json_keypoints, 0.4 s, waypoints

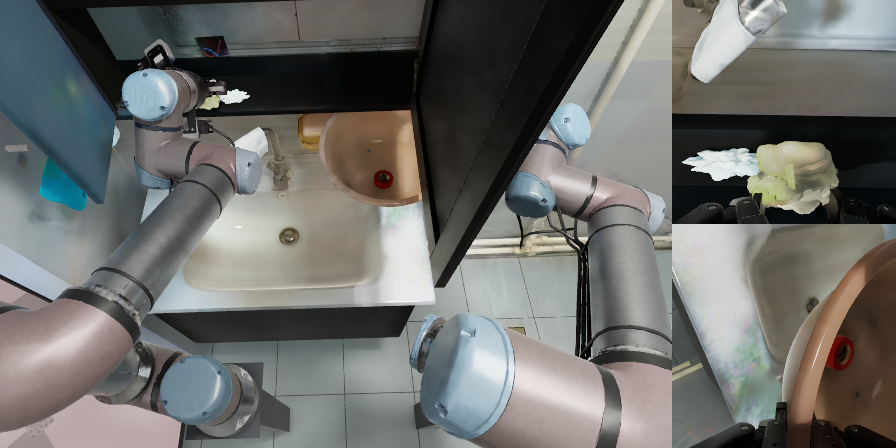R 458 -203 249, 34 50 -80, 25 77 59, 16. L 620 327 361, 76 1 -64, -2 100 0, 50. Camera -98 32 1008, 48 1 -88, -2 -100 -2
{"right": {"points": [417.4, -262.6, 344.4, 453.6, -216.4, 238.2, 462.6, -189.0, 259.2]}, "left": {"points": [527.9, 325.8, 438.1, 619.1, 362.3, 360.9, 620.2, 292.4, 360.8]}}

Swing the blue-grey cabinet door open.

{"right": {"points": [417.5, -262.5, 344.3, 455.6, -210.1, 242.7, 460.6, -194.8, 254.5]}, "left": {"points": [526.9, 297.5, 437.1, 618.4, 314.2, 359.8, 618.8, 284.0, 359.7]}}
